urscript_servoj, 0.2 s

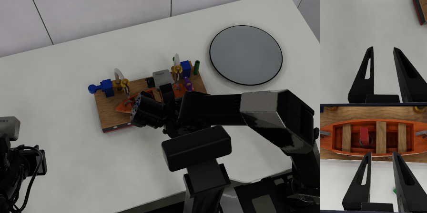R joints 61 118 -93 40 -38 52, 288 -20 106, 70 0 -72, 1 -100 1, 28. L joints -6 63 -57 38 -6 6, 224 303 185, 69 -17 -71, -23 -97 0, 29. Camera -105 101 902, 43 -13 -89, -28 -96 0
servoj([1.0708, 2.0553, -1.6252, 0.6948, -0.6574, 0.8992]) # right
rq_move(181) # right
servoj([-0.1068, 1.1050, -0.9905, 0.6692, -0.1013, 0.1088]) # left
rq_move(179) # left

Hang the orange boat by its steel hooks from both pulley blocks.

servoj([1.0434, 2.0726, -1.5868, 0.6154, -0.6461, 0.8667]) # right
rq_move(179) # right
